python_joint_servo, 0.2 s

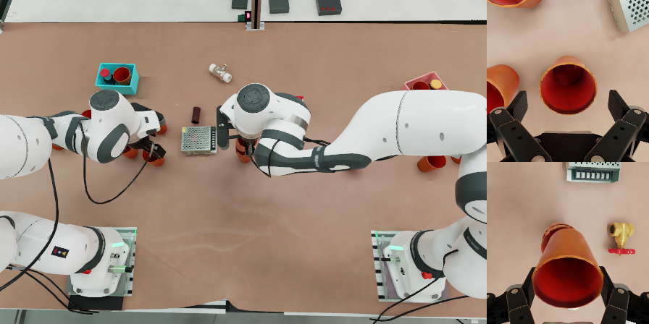R joints 47 21 14 -109 -17 134 -22, 343 29 175, 15 5 -99, 99 5 15, 68. L joints -14 -9 -11 -163 -4 153 2, 328 379 95, 0 0 -100, -41 -91 1, 88. Camera -39 29 1061, 32 2 -95, 1 -100 -1
right.servo_j([0.824, 0.370, 0.242, -1.900, -0.298, 2.333, -0.383])
right.gripper.move(0.068)
left.servo_j([-0.237, -0.165, -0.184, -2.846, -0.070, 2.670, 0.043])
left.gripper.move(0.088)

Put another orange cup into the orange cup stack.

right.servo_j([0.823, 0.381, 0.239, -1.892, -0.299, 2.336, -0.385])
right.gripper.move(0.028)
left.servo_j([-0.233, -0.137, -0.189, -2.849, -0.050, 2.715, 0.023])
left.gripper.move(0.089)
